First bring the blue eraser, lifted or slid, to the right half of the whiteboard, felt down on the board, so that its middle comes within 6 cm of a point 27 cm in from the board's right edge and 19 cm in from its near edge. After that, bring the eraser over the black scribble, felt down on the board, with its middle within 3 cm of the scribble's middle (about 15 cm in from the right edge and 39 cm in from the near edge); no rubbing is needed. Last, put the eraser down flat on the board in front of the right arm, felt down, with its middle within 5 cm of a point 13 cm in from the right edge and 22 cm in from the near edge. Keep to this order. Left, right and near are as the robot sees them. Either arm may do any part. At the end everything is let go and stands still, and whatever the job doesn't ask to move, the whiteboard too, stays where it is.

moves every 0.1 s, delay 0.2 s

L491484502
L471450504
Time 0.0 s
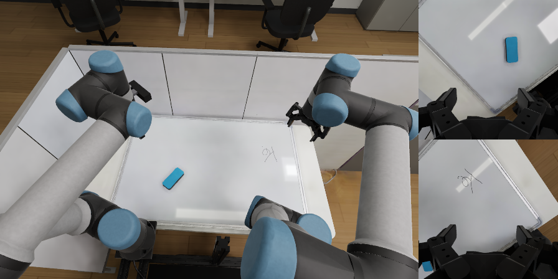C557 R584667365498600498573500431085 L433669367500600496572497431085

L452420502
L454426497
L475462496
L493491498
hold
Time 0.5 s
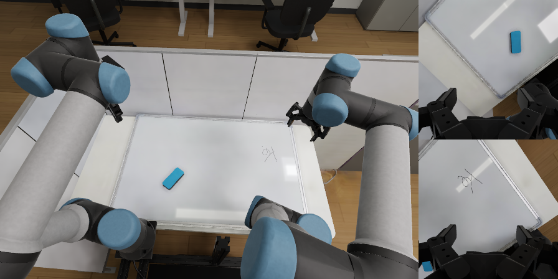C557 R584667365498600498573500431085 L418644367500600497572497431085

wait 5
R498501502
R491505510
R481511520
R467518530500499499500
R453525536500498499500
R438532539
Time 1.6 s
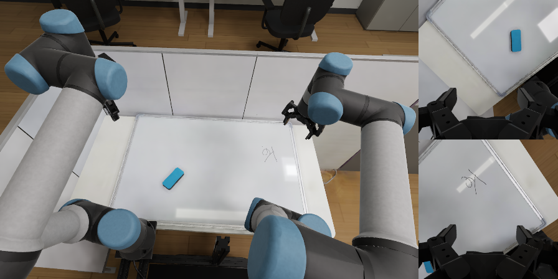C557 R578670371498600498573500432085 L418645367500600496572497431085

R423540538500498500500
R407547532500497499500
R392554521500497499500
R382560507500497499500
R378565490
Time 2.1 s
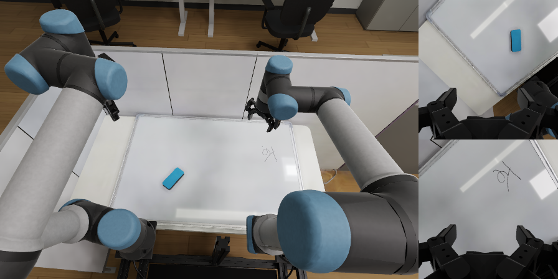C557 R541689388500600498576499435085 L418645367500600496572497431085

R377568473500497500500
R382569457501498500500
R392568445501497500500
R406565437
R423558436500498499500
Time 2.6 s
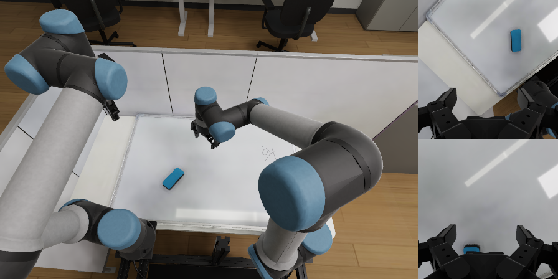C557 R482722374500600500578500438085 L418645367500600496572497431085

R440549441
R458537453
R475524470
R490511487
R498504496
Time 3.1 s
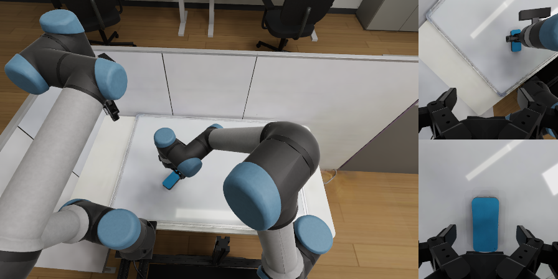C557 R459739354500600500579500439085 L418645367500600496572497431085

hold
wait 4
R500511501500499500500
R500529502
R500536502
R501524501
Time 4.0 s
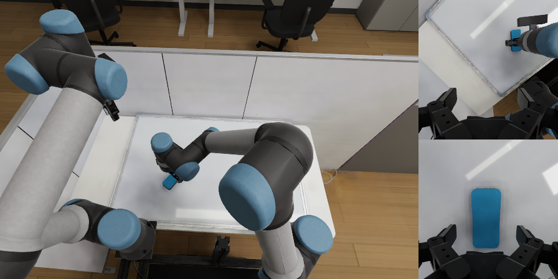C557 R459743354500600500580500440085 L418645367500600496572497431085

R501507501
hold
hold
hold
R501500501500500500460
R501499500500500500460
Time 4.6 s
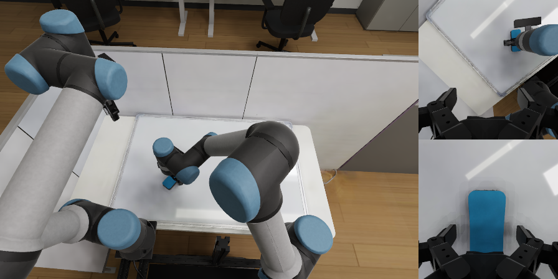C557 R459749354500600500580500440085 L418645367500600496572497431085

R501499500500500500460
R500499500500500500460
R500499500500500500460
R500499500500500500460
R500499500500500500460
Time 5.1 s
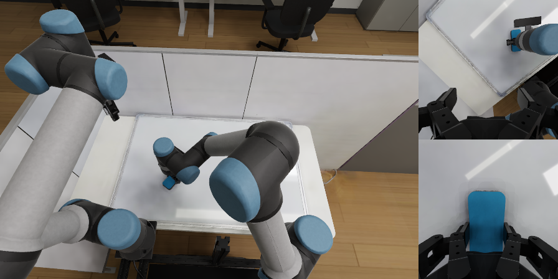C557 R459749354500600500580500440040 L418645367500600496572497431085

R500499500500500500460
R500493500500500500460
R499487500
R499483500
R499483501
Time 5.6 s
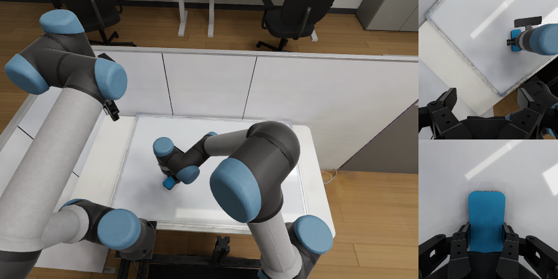C557 R459747354501600500580499440040 L418645367500600496572497431085

R499483501
R499489501
R499494501
R499498501
R499499501
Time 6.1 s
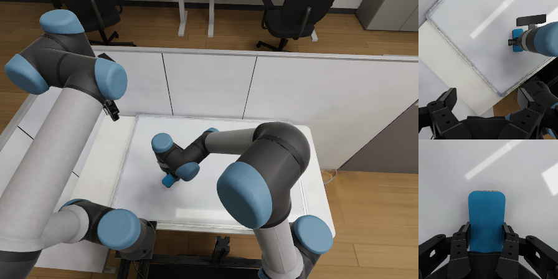C557 R459742354501600500580499440040 L418645367500600496572497431085

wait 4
R506499504500503500490
R526497514500511500490
R556495525500523500490
R584494532500534501490
R605494529500543501490
R617495519500549500490
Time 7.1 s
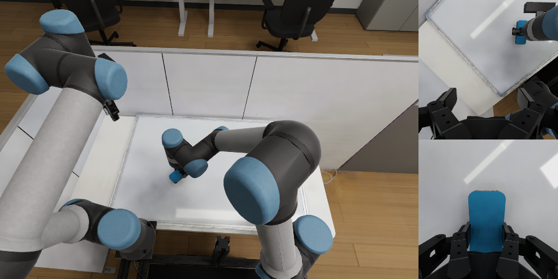C557 R476741361500600500563500422040 L418645367500600496572497431085

R621498504500553500490
R616502489500554500490
R605505476500552500490
R588507468500548500490
R568508465500541500490
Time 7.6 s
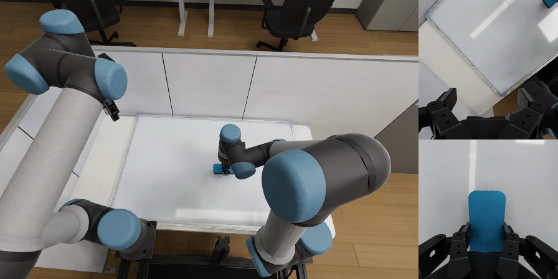C557 R529740360500600500486500401040 L418645367500600496572497431085

R547508469500532500490
R527506478500520500490
R511503490500509500490
R503501497
hold
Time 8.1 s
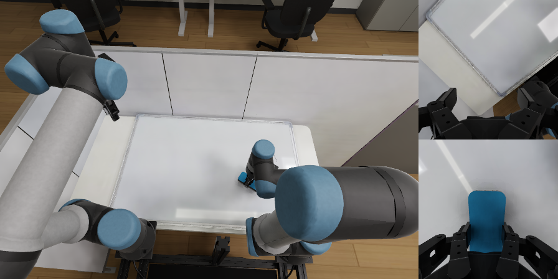C557 R549743348500600500444500417040 L418645367500600496572497431085

hold
R500501498
R500501498
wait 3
R500506499
R500512500
R500517500
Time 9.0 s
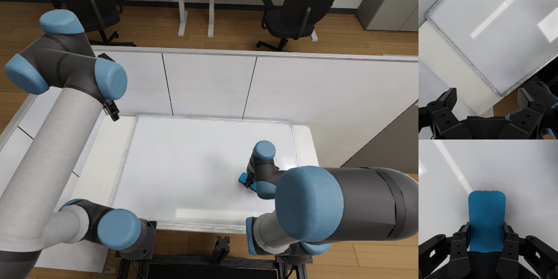C557 R550743348500600500444500417040 L418645367500600496572497431085

R500517499
R500511498
R500505499
R500501499500500500514
R500502500500500500510
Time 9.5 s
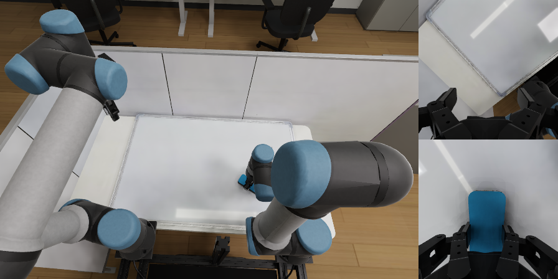C557 R550749348500600500444500417040 L418645367500600496572497431085

R500502500500500500510
R500501500499500500508
R503500505
R506500510
R509500514
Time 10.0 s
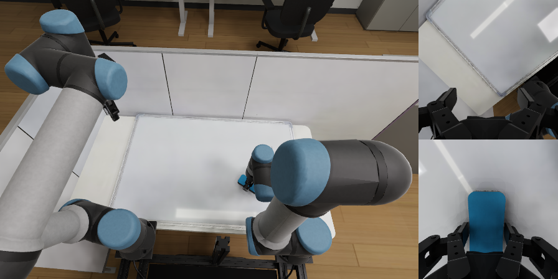C557 R550749348500600500444500417050 L418645367500600496572497431085

R509500514
R509501514
R509501515
R509501515
R509500515
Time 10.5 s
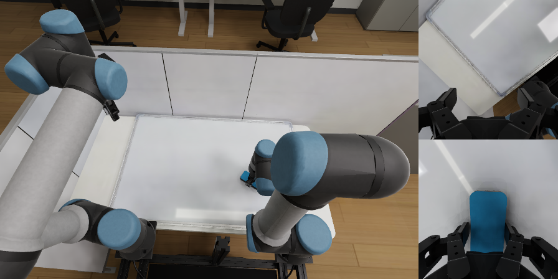C557 R554749354500600500444500417050 L418645367500600496572497431085

R506500509
R506500509
R507501511
R509501515
R509501515
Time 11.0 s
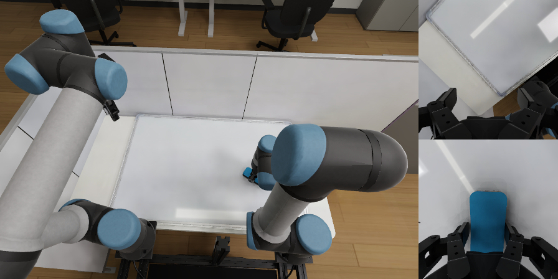C557 R557749359500600500444500417050 L418645367500600496572497431085

R509500514
R509501514
R509501514
R509501514
R506500510
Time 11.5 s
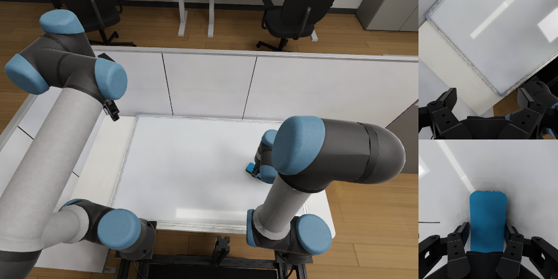C557 R561749366500600500444500417050 L418645367500600496572497431085

R506501510
R507501511
R509501514
R509501514
R509501514
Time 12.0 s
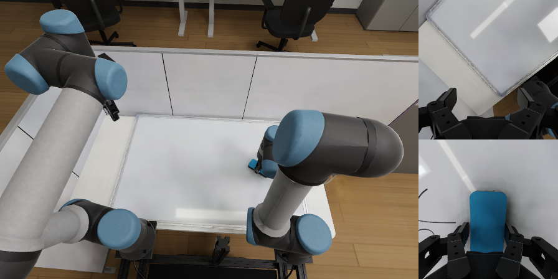C557 R565749371500600500444500417050 L418645367500600496572497431085

R509501514
R509501514
R509501515
R507501510
R507501510
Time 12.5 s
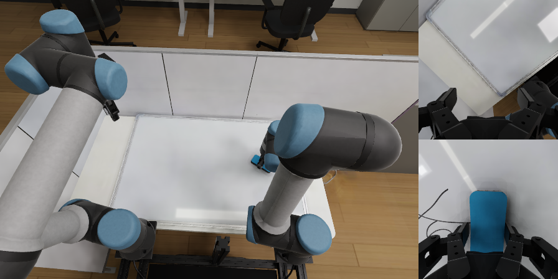C557 R569749377500600500444500417050 L418645367500600496572497431085

R507501510
R509501514
R509501514
R509501514
R509501514
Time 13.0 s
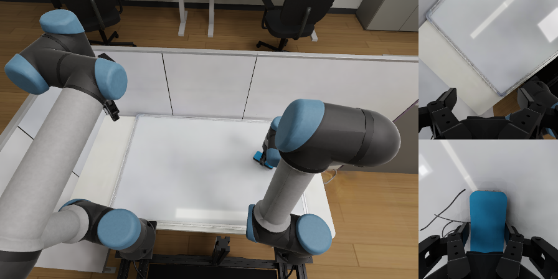C557 R572749382500600500444500417050 L418645367500600496572497431085

R509501514
R510501514
R507501509
R505501508500494500500
R504501507500487500500
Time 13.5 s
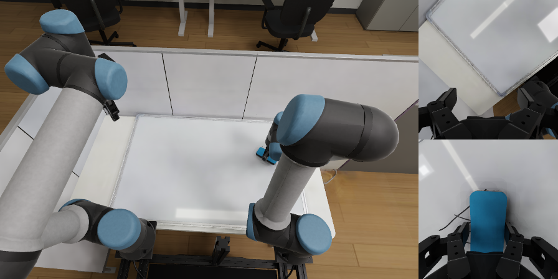C557 R577749388500600500444500417050 L418645367500600496572497431085

R506501509500483500500
R506501509500483500500
R506501509500483500500
R506501509500482500500
R504502502499482500500
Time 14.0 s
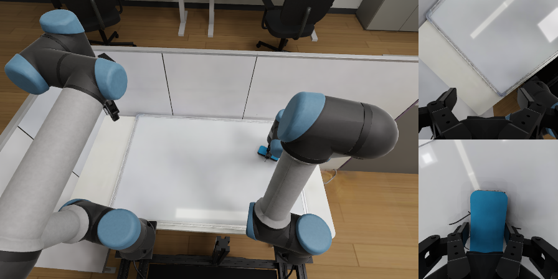C557 R579749391500600501464501407050 L418645367500600496572497431085

R503502495499483500500
R501502490499483500500
R502500490500483500500
R501500491500482500500
R502499490500483500500
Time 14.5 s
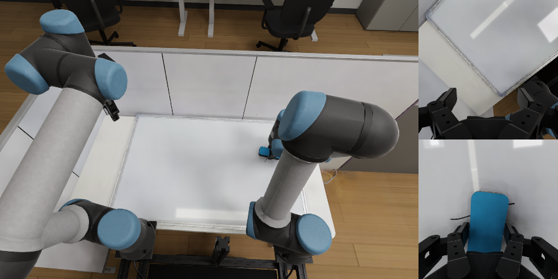C557 R580749390500600500492500400050 L418645367500600496572497431085

R501500488500489500500
R502499486501496500500
R502499484
R502499484
R502499484
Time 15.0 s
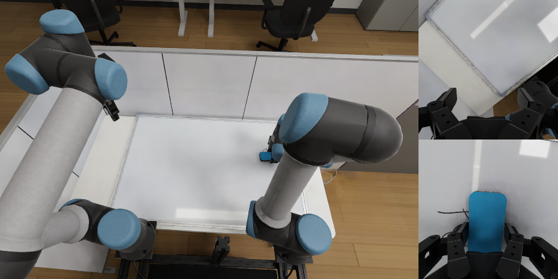C557 R580749384500600500506500400050 L418645367500600496572497431085

R502499485
R502499484
R501500486
R501500486
R501499486
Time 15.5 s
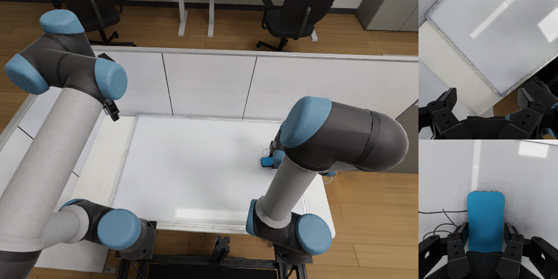C557 R581749376500600500506500400050 L418645367500600496572497431085

R502499484
R502499484
R502500484
R501499484
R501499484
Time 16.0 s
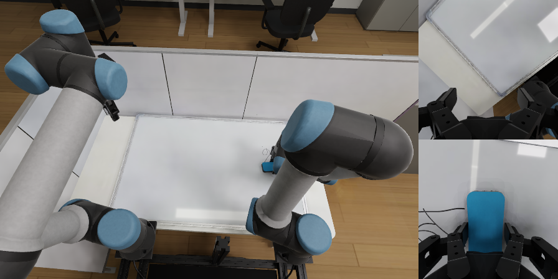C557 R581749369500600500506500400050 L418645367500600496572497431085

R501499486
R502500486
R502500486
R502499484
R501499484
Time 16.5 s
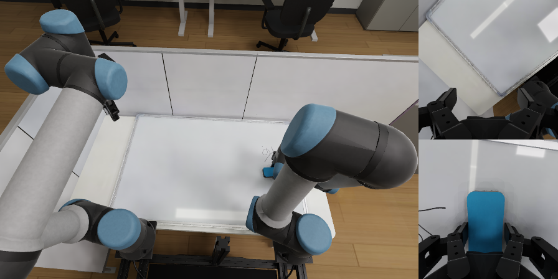C557 R582749362500600500506500400050 L418645367500600496572497431085

R501499484
R501500485
R502500485
R502500486
R501498491500499500521
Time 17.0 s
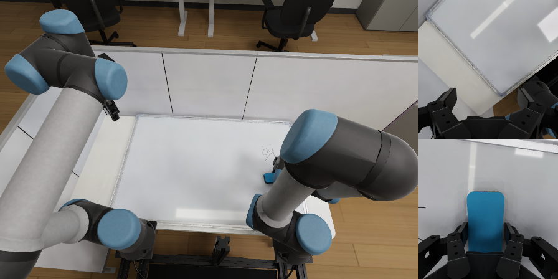C557 R582749355500600500506500400050 L418645367500600496572497431085

R500496497500499500521
R500491500500500500534
R500487501500500500522
R500483501500500500513
R500483502500500500505
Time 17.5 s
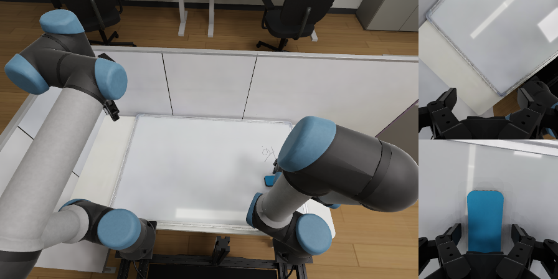C557 R582747352500600500507500400080 L418645367500600496572497431085

R501485502
R501485502
R501484501
R500483501
R500483501
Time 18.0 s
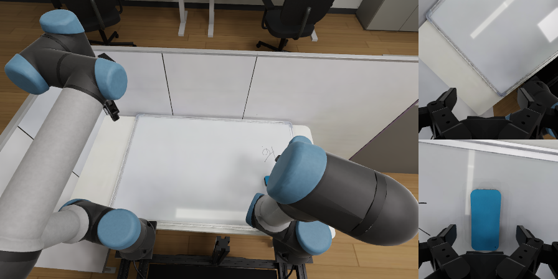C557 R582740352500600499507499400085 L418645367500600496572497431085

R501485502
R501491502
R501497502
hold
hold
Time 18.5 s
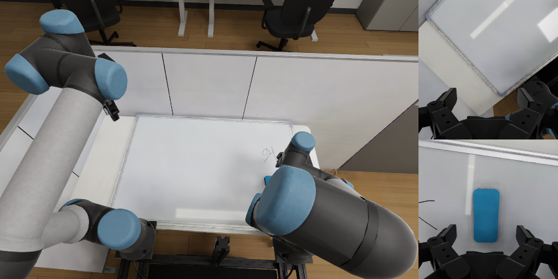C557 R582735352500600499507499400085 L418645367500600496572497431085

hold
hold
hold
hold
hold
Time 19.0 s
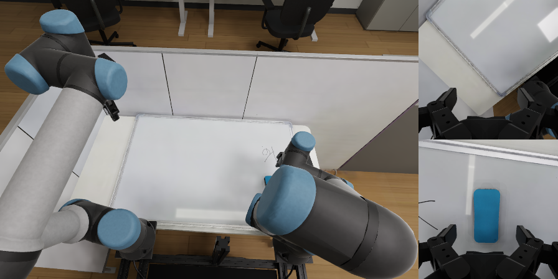C557 R582735352500600500507500400085 L418645367500600496572497431085

hold
hold
hold
hold
hold
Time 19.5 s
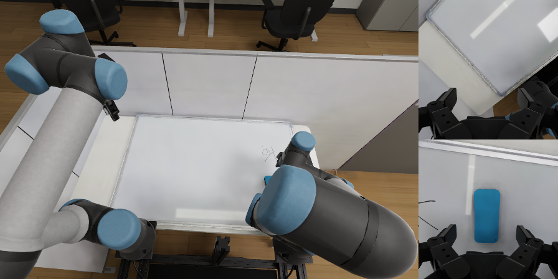C557 R582735353500600500507500400085 L418645367500600496572497431085

hold
hold
hold
hold
hold
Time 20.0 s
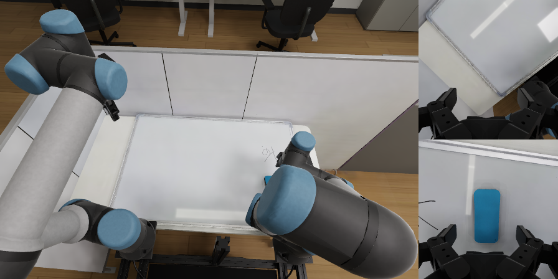C557 R582735353500600500507500400085 L418645367500600496572497431085

done
